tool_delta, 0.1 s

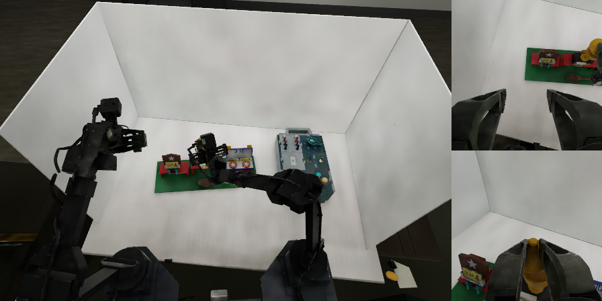R -92 815 618, -34 26 90, 94 1 35, 14. L -296 625 448, -8 89 45, 99 1 15, 51. Camera 1059, 0 82 57, 100 -1 0

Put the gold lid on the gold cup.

R490507499498500499486 L500500500500500500499
